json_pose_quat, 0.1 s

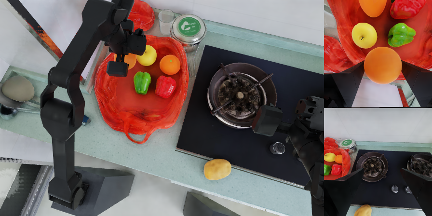R 355 -255 274, 75 2 -66, 3 -100 1, 86. L 474 231 114, 12 -2 -99, -98 -17 -11, 71. Camera 138 -3 752, 29 9 -95, 27 -96 -1
{"right": {"position": [0.355, -0.255, 0.274], "rotation": [0.003, -0.911, -0.015, -0.413], "gripper": 0.086}, "left": {"position": [0.474, 0.231, 0.114], "rotation": [0.031, -0.763, 0.644, -0.050], "gripper": 0.071}}

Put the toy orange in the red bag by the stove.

{"right": {"rotation": [0.003, -0.911, -0.016, -0.412]}, "left": {"position": [0.476, 0.234, 0.076], "rotation": [0.010, -0.763, 0.645, -0.020], "gripper": 0.030}}
